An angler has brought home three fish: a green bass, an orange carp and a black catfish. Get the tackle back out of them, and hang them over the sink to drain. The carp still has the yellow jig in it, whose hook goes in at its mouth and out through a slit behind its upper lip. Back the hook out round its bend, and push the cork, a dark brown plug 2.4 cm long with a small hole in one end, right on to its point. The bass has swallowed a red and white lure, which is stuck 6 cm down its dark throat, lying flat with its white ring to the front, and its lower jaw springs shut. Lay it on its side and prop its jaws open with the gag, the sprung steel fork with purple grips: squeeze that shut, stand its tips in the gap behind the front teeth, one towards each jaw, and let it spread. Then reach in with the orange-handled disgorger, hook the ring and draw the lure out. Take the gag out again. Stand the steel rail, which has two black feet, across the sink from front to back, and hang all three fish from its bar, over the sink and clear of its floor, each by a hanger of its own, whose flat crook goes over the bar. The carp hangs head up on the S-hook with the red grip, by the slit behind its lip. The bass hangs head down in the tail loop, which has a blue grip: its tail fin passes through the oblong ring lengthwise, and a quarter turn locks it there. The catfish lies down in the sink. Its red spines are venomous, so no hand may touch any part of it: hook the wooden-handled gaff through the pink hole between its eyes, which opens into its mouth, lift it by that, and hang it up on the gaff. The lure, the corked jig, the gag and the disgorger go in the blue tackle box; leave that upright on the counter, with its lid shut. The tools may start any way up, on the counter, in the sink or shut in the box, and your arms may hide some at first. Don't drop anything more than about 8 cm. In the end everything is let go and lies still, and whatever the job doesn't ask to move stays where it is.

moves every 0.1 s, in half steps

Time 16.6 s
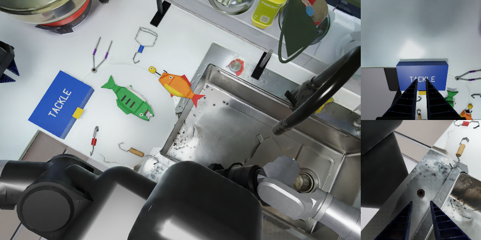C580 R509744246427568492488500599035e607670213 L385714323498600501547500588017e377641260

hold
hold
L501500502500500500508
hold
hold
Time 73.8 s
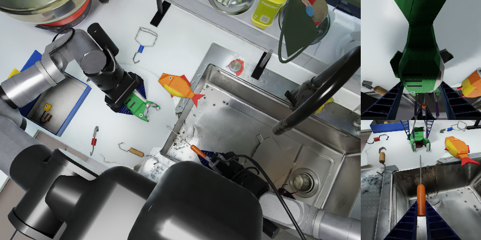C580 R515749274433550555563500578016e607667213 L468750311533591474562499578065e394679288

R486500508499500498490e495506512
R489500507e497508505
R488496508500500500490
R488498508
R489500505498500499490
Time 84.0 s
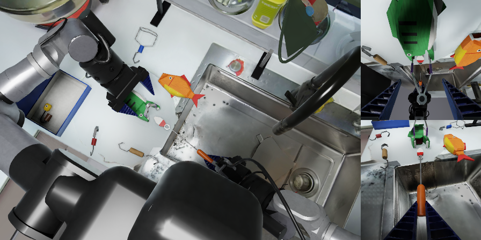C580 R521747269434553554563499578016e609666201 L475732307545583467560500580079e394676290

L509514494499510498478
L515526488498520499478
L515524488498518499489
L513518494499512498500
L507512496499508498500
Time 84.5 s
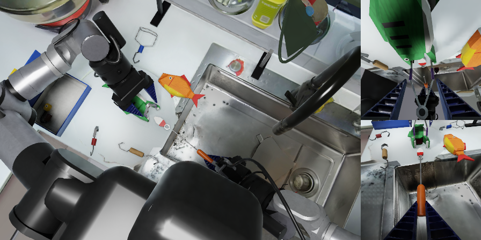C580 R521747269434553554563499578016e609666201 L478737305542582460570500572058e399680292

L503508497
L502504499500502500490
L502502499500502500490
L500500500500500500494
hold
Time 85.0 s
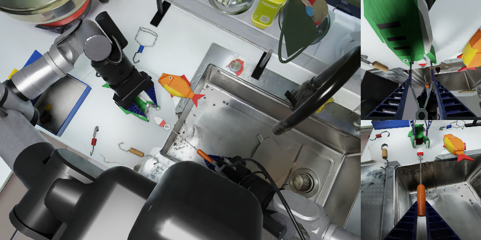C580 R521747269434553554563499578016e609666201 L478738305541582459571500571048e399681293

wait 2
L498500499500498500492
L497500497500496500492
L495500495500492500487
L492498494500490500489
L489498491500488500485
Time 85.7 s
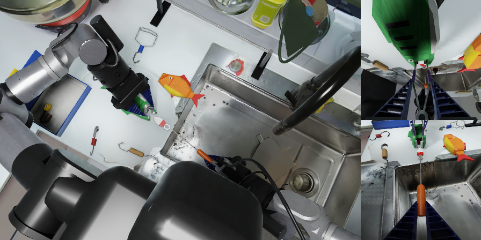C580 R521747269434553554563499578016e609666201 L477738304543582462566500575035e397680290

L489500491500488500489
L492500494500490500467
L495500497500492500470
L498500499500496500471
L500500500500500500471
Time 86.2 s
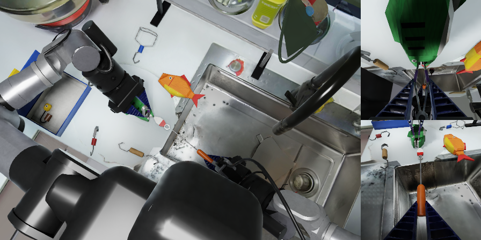C580 R521747269434553554563499578016e609666201 L475738303546582465561500579030e393678287

L501486502
L500474500
L502464501500496500490
L502462499500492500490
L500462500502492499490
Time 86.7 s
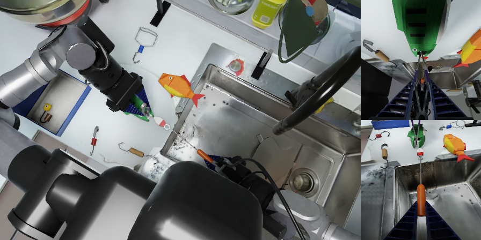C580 R521747269434553554563499578016e609666201 L475731303547582467558500582030e391675287

L502460499499492498490
L502476499
L500494500
hold
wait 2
L487476506517502495490
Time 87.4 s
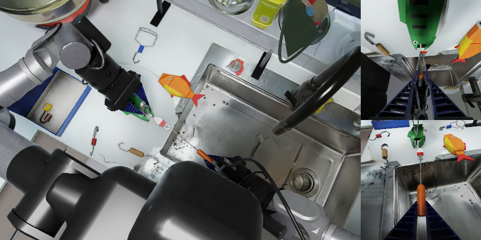C580 R521747269434553554563499578016e609666201 L475726303549582469556498583030e389673284

L472452510530506490490
L456454514546512487490
L447464519558514484490
L444472522561516488490
L443476526561516494490
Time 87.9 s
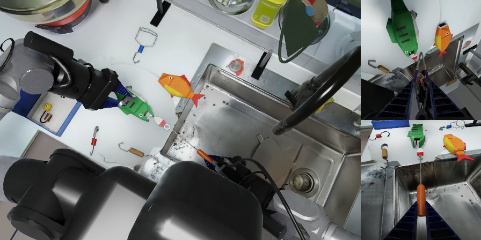C580 R521747269434553554563499578016e609666201 L463716308557582502563455563030e381675264

L449486535561520502490
L453494542560522508490
L459506546554526516490
L462518550552526523490
L466532551548528531490
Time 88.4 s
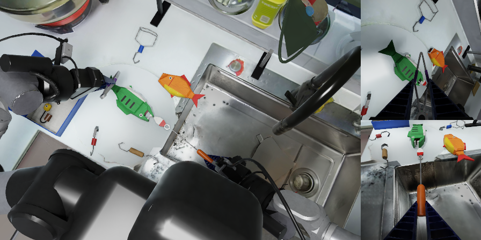C580 R521747269434553554563499578016e609666201 L451718321549580533581444516030e382682250

L468542548542532534490
L462550542537534538490
L454558535535532538490
L436560515534534534490
L417562500536532532490
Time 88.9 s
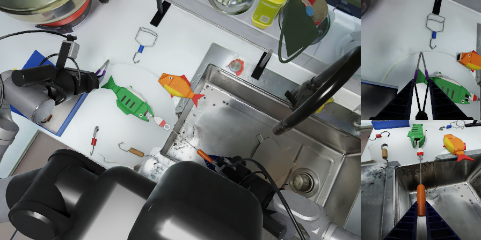C580 R521747269434553554563499578016e609666201 L438730331536578551593477470030e384683241

L401552479534522524490
L396542462529516515490
L388530454525508510490
L388524448525502508490
L407518457518498505490
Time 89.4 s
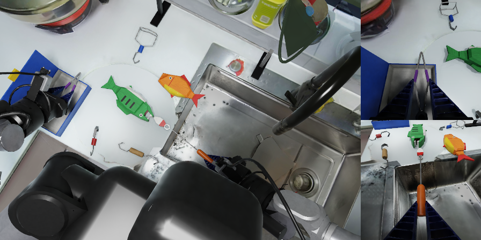C580 R521747269434553554563499578016e609666201 L415738323535567566589498454030e391680213

L431514467511498503490
L467504484507500502490
L486504494
hold
hold
L500518500501498498490
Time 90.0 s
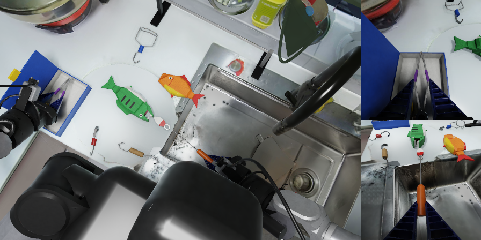C580 R521747269434553554563499578016e609666201 L406740318533564569589502455030e395679207

L498532501
L502534499499498498490
L502526501
L502522501500498500490
L502518501
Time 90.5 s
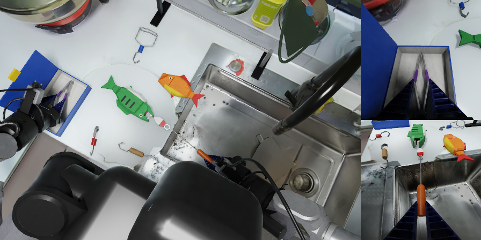C580 R521747269434553554563499578016e609666201 L406747318532564570590502457030e397683208

L502516499
L502514499
L502514501499498498490
L502510501
L502508501e494494502
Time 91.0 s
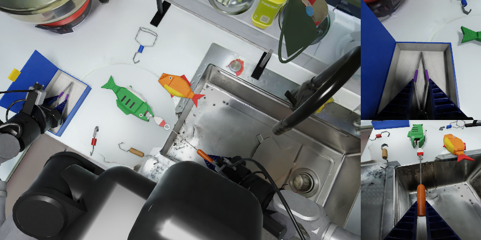C580 R521747269434553554563499578016e609666201 L406749319532563570591502458030e398685208

L502508501e492492502
L501508498500500500524
L501504498500500500524
L501502498499500498519
hold
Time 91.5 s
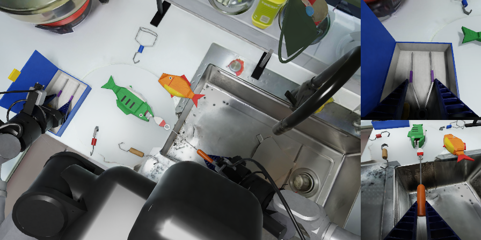C580 R521747269434553554563499578016e609666201 L406750319532563571591501458052e397684208

hold
hold
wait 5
R496494509491506511490 L499470488
R493488519483512521490 L496438478498502501500
R489484530480516526490 L536432494486512495500
